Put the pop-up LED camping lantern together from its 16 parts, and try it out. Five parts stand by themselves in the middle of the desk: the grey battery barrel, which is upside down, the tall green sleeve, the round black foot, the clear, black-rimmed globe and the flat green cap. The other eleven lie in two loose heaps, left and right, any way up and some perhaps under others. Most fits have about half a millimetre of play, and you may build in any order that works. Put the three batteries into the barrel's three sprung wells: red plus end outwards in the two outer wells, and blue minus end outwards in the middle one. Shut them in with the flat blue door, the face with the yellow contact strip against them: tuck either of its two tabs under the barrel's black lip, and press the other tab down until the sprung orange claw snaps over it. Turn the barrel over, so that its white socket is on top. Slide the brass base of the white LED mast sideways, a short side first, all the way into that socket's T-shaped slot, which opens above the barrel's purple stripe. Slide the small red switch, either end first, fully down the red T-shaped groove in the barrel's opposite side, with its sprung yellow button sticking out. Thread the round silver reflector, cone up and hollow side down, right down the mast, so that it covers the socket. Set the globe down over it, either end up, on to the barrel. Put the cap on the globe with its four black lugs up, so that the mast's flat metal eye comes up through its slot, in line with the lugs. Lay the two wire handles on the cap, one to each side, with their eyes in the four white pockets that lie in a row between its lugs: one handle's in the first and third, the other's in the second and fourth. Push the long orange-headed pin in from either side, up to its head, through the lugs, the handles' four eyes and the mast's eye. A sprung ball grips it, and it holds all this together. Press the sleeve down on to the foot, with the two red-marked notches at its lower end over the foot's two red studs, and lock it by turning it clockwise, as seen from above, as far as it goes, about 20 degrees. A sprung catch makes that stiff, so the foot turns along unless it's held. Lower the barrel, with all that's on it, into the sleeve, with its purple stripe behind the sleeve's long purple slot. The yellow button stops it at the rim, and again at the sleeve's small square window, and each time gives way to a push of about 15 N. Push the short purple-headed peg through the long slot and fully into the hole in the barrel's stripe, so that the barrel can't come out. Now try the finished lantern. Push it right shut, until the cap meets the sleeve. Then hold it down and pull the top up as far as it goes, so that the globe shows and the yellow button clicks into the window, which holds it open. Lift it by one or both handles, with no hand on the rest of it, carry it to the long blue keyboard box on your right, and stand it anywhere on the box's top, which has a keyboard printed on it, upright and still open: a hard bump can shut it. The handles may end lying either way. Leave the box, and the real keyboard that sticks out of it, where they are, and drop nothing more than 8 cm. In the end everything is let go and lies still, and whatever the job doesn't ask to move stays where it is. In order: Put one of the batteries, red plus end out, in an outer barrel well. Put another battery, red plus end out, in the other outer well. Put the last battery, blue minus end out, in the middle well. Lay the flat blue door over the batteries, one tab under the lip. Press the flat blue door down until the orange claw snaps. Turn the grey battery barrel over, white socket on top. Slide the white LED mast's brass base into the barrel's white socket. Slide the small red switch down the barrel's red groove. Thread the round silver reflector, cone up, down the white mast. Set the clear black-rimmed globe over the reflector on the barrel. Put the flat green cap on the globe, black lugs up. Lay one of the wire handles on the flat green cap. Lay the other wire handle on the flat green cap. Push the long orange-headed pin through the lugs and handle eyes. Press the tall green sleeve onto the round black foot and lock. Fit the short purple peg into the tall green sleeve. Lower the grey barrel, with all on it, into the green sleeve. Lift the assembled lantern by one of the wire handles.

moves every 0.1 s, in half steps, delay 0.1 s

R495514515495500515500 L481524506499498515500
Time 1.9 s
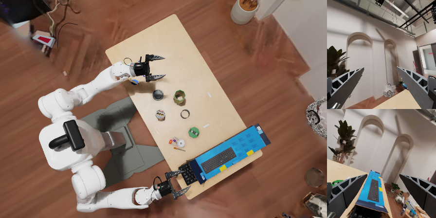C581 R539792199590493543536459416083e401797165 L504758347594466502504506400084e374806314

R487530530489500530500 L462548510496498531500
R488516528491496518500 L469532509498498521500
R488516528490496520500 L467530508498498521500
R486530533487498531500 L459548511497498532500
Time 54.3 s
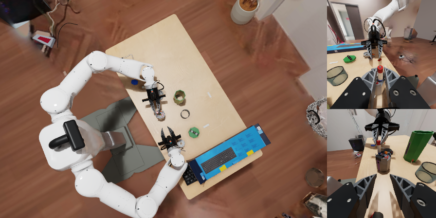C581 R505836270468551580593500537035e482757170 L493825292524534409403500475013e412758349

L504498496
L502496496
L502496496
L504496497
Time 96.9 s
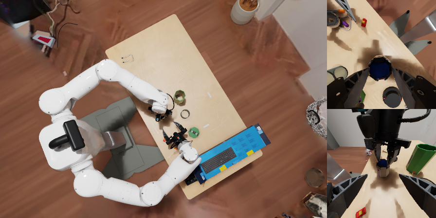C581 R510825273448550569580499561082e489755186 L497836291498599485402501518055e432744334

hold
hold
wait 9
L503496499515500496500
L503494499530498495500
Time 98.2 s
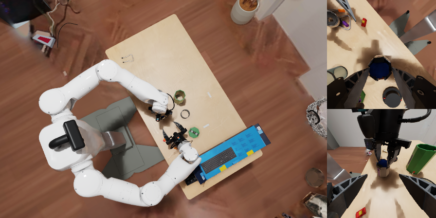C581 R510825273448550569580499561082e489755186 L497836292498599487401500517055e433744333

L504492497537500494500
L505490498537500494500
L506490496522502496500
L504492496508502497500
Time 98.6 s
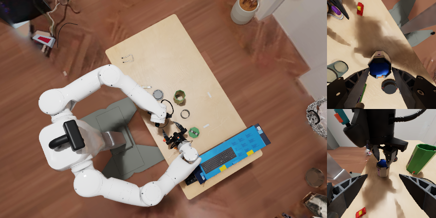C581 R510825273448550569580499561082e489755186 L497835291501599510401499516055e437740328

L505494503
L504496502
L504496502
L504496500
L504496500
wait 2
L500500500498500499478
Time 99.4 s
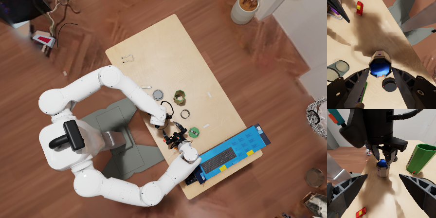C581 R510825273448550569580499561082e489755186 L497834292502599512401500516055e438739326

L500500500498500499478
L500500500500500500487
L500500500500500500487
L500500500500500500488
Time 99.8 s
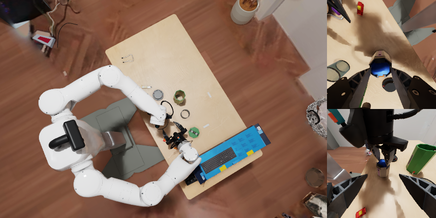C581 R510825273448550569580499561082e489755186 L497834292502599512401500516046e438739326

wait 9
L500500500506500496490
L500498500513500493490
L499498497509496496490
L497498496504490497490
L499500497500490500490
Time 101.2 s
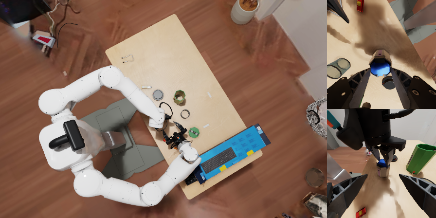C581 R510825273448550569580499561082e489755186 L497834292505598518401503513046e438739326

L498502495497494501490
L499502493496498500490
L499502493493500501490
L500502496490500502490
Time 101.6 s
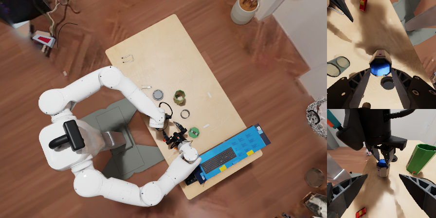C581 R510825273448550569580499561082e489755186 L497834292505599517401503510046e438739326

L499502497490500502490
L500502500493500501490
hold
hold
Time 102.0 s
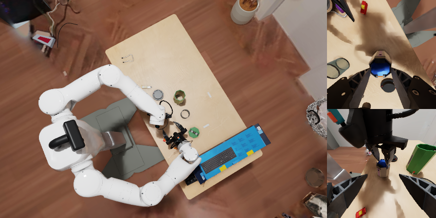C581 R510825273448550569580499561082e489755186 L497834291504599512401503510046e437740328

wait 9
L500502500494500499490
L501504498488502496490
L500504500486502497490
L498504499487500500490
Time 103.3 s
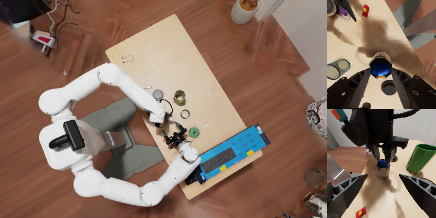C581 R510825273448550569580499561082e489755186 L498835291505600506401505510046e435741330

L497506501484498501490
L497508501481500502490
L498510504480500504490
L498512504481500502490
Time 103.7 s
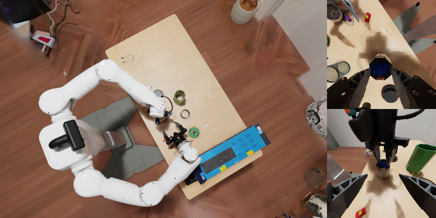C581 R510825273448550569580499561082e489755186 L498835291505600493401505510046e432743334

L499512502487498500490
L499512502493498501490
L499506502500500500490
L498502504504500500490
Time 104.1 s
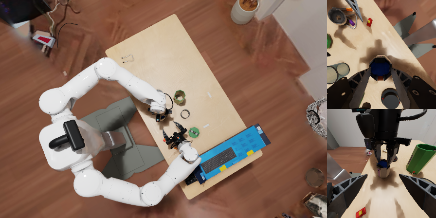C581 R510825273448550569580499561082e489755186 L498835291504599485401505509046e430745337

L496502503
L496504503
L498504504
L498504504
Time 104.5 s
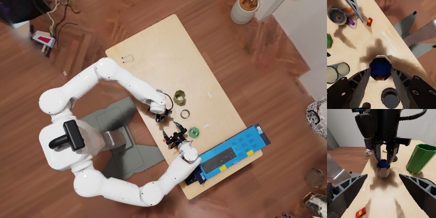C581 R510825273448550569580499561082e489755186 L498835291504599486401505509046e430745336

L498504504
L496504503
L496504503
L498504504
L498504504
L499502502
L497502501
L496504503
L498504504
L499502502502500501514
L499502502502500501509
L496504503500500500506
L499502502
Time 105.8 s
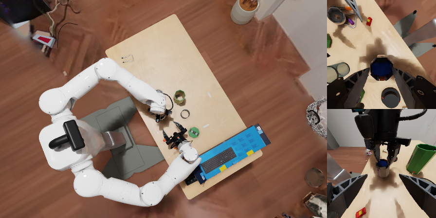C581 R510825273448550569580499561082e489755186 L498835291504599487401505509055e431745336

hold
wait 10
L497494501502500501500
L497484501504500502500
L496476503512498504500
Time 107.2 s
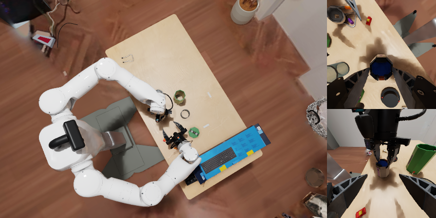C581 R510825273448550569580499561082e489755186 L497835291504599487401505509055e431745336

L499474502518498504500
L502482496511500501500
L504490497
L503496499
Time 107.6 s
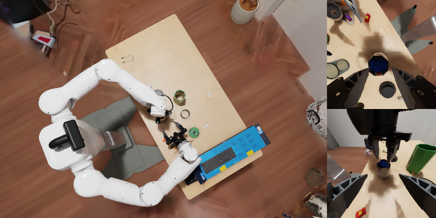C581 R510825273448550569580499561082e489755186 L496832292501600496400502508055e433741334

L503496499
L503496499
L503496499
L503496499
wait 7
L505500503504492502469
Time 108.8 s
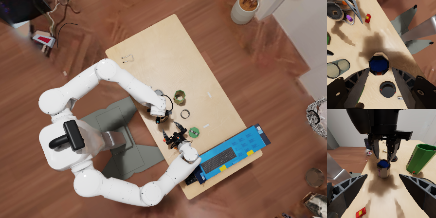C581 R510825273448550569580499561082e489755186 L497831292502600496400502508055e433741334

L510500503507486504469
L507502499504492502481
L502504501
L498508504
